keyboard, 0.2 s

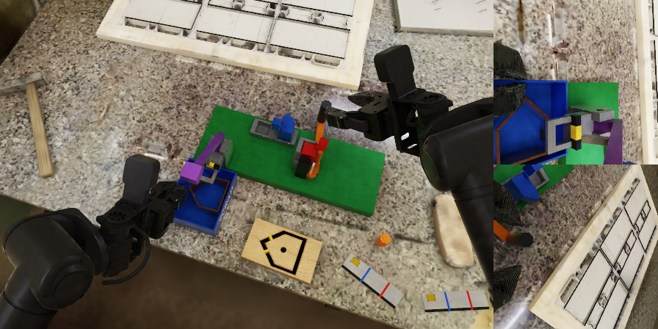R 195 667 454, -36 68 64, 87 -1 49, 51. L -149 758 305, 23 71 67, 94 1 -33, 3. Camera 796, 0 90 43, 100 0 0

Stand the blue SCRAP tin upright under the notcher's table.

R> r2 w1 x1 L> a1 x3
